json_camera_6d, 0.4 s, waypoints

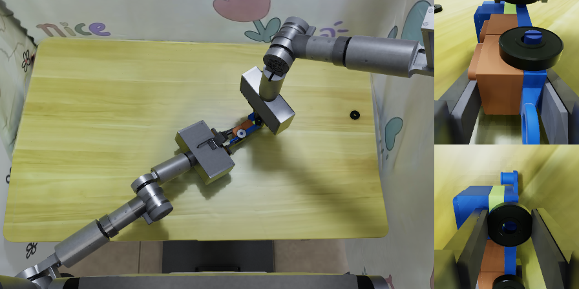R 118 -67 1012, 0 32 95, 57 78 -26, 24. L 56 -27 1034, 78 -40 49, 57 78 -26, 27. Camera 995, 0 -32 -95
{"right": {"position": [0.118, -0.067, 1.012], "rotation": [0.824, -0.536, 0.183, 0.566, 0.781, -0.263], "gripper": 0.024}, "left": {"position": [0.056, -0.027, 1.034], "rotation": [0.280, -0.478, -0.832, 0.566, 0.783, -0.260], "gripper": 0.027}}

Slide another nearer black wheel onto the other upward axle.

{"right": {"position": [0.117, -0.066, 1.016], "rotation": [0.822, -0.540, 0.181, 0.570, 0.779, -0.261], "gripper": 0.012}, "left": {"position": [0.056, -0.027, 1.034], "rotation": [0.280, -0.479, -0.832, 0.566, 0.783, -0.260], "gripper": 0.013}}
